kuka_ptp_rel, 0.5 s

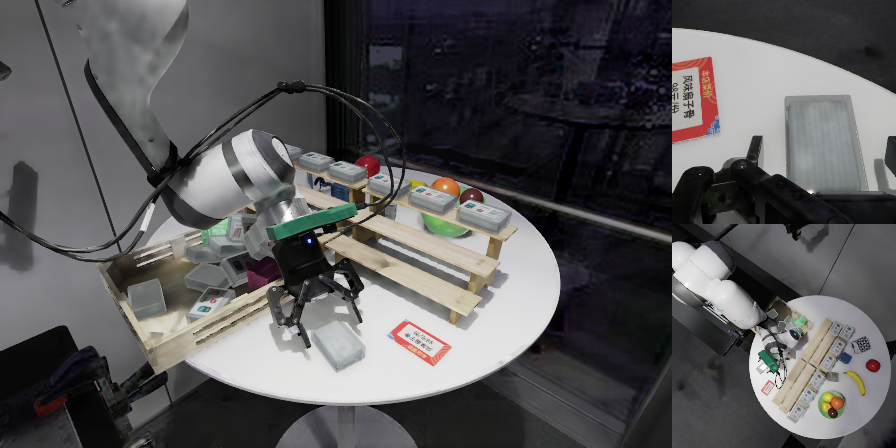R joints -1 25 -2 -127 -61 125 -30, 482 -182 25, -14 -73 -67, -98 21 -3, 83. Camera 200 -490 453, 60 64 -49, 73 -69 -1

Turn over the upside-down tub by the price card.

PTP_REL {A1 -3.12, A2 -1.16, A3 0.30, A4 6.15, A5 18.86, A6 -2.70, A7 -0.37}
GRIP(83.8)
